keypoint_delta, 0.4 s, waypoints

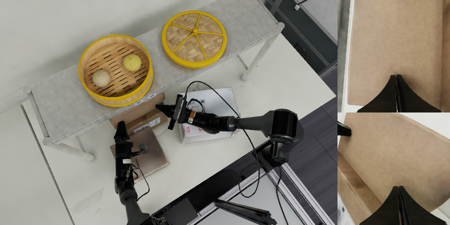R -40 884 309, -93 8 35, 28 -45 85, 0. L -182 868 231, -10 -3 99, 4 100 3, 0. Camera 1099, 0 95 31, 100 0 0

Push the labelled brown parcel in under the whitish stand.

R499496501500497499501497499 L499503500499504500499503500
